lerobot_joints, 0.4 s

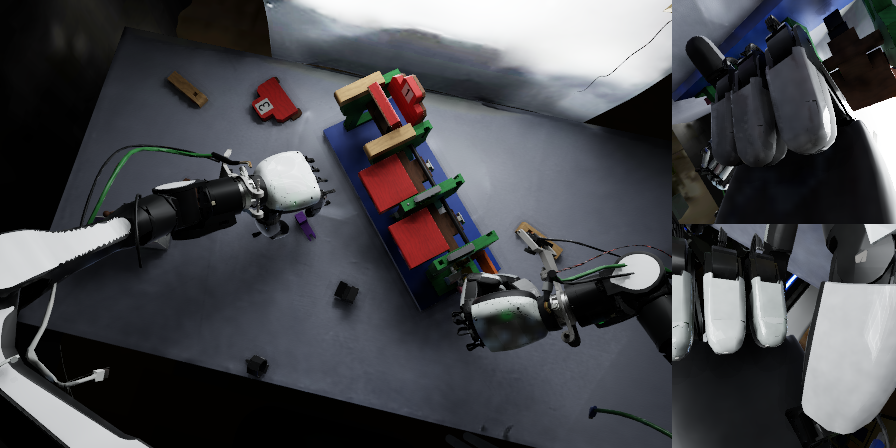R joints -25 -51 68 -112 81 -44, 338 -142 121, 11 1 -99, 66 -75 7, 24, tips 44 99 71, 47 48 76, 26 78 11, 41 75 -2, 54 74 -18. L joints 48 -55 68 35 -35 26, 393 172 54, -45 -46 -76, 71 -70 0, 34, tips 39 -101 76, 40 -40 79, 23 -72 15, 36 -75 1, 52 -72 -12. Camera 174 47 985, 24 6 -97, 25 -97 0
{"right_j1.pos": -24.6, "right_j2.pos": -51.3, "right_j3.pos": 67.9, "right_j4.pos": -112.1, "right_j5.pos": 80.8, "right_j6.pos": -43.8, "right_grip.pos": 26, "right_thumb_x.pos": 43.6, "right_thumb_y.pos": 99.2, "right_thumb_z.pos": 70.7, "right_index_x.pos": 47.2, "right_index_y.pos": 48.3, "right_index_z.pos": 75.5, "right_middle_x.pos": 25.6, "right_middle_y.pos": 77.5, "right_middle_z.pos": 10.6, "right_ring_x.pos": 41.0, "right_ring_y.pos": 74.8, "right_ring_z.pos": -2.4, "right_little_x.pos": 54.0, "right_little_y.pos": 73.6, "right_little_z.pos": -18.2, "left_j1.pos": 48.2, "left_j2.pos": -54.6, "left_j3.pos": 67.7, "left_j4.pos": 35.0, "left_j5.pos": -34.9, "left_j6.pos": 25.9, "left_grip.pos": 36, "left_thumb_x.pos": 38.9, "left_thumb_y.pos": -101.2, "left_thumb_z.pos": 76.2, "left_index_x.pos": 39.7, "left_index_y.pos": -40.3, "left_index_z.pos": 78.7, "left_middle_x.pos": 23.4, "left_middle_y.pos": -72.4, "left_middle_z.pos": 14.5, "left_ring_x.pos": 36.4, "left_ring_y.pos": -74.7, "left_ring_z.pos": 0.7, "left_little_x.pos": 52.5, "left_little_y.pos": -72.3, "left_little_z.pos": -11.7}

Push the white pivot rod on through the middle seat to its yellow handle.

{"right_j1.pos": -28.0, "right_j2.pos": -53.5, "right_j3.pos": 70.1, "right_j4.pos": -110.9, "right_j5.pos": 80.2, "right_j6.pos": -46.6, "right_grip.pos": 32, "right_thumb_x.pos": 43.7, "right_thumb_y.pos": 98.7, "right_thumb_z.pos": 70.6, "right_index_x.pos": 47.2, "right_index_y.pos": 48.9, "right_index_z.pos": 75.3, "right_middle_x.pos": 25.6, "right_middle_y.pos": 77.5, "right_middle_z.pos": 10.5, "right_ring_x.pos": 41.0, "right_ring_y.pos": 74.8, "right_ring_z.pos": -2.4, "right_little_x.pos": 54.0, "right_little_y.pos": 73.6, "right_little_z.pos": -18.2, "left_j1.pos": 48.2, "left_j2.pos": -54.6, "left_j3.pos": 67.7, "left_j4.pos": 35.0, "left_j5.pos": -34.9, "left_j6.pos": 25.9, "left_grip.pos": 35, "left_thumb_x.pos": 39.0, "left_thumb_y.pos": -100.9, "left_thumb_z.pos": 76.2, "left_index_x.pos": 39.7, "left_index_y.pos": -40.6, "left_index_z.pos": 78.6, "left_middle_x.pos": 23.4, "left_middle_y.pos": -72.4, "left_middle_z.pos": 14.5, "left_ring_x.pos": 36.4, "left_ring_y.pos": -74.7, "left_ring_z.pos": 0.7, "left_little_x.pos": 52.5, "left_little_y.pos": -72.3, "left_little_z.pos": -11.8}
